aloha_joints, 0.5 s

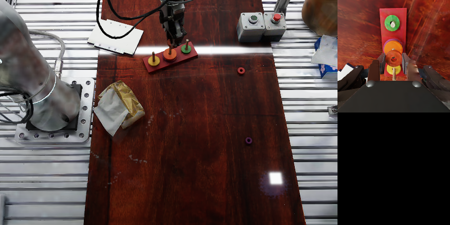R joints -32 -34 65 136 -51 50 51, 365 196 96, 0 0 -100, 37 -93 0, 30. Camera 360 -353 847, -1 38 -93, 100 0 0
[-0.561, -0.591, 1.129, 2.381, -0.894, 0.867, 0.883, 0.31]

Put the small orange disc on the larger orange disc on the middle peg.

[-0.566, -0.587, 1.125, 2.394, -0.900, 0.879, 0.890, 0.00]
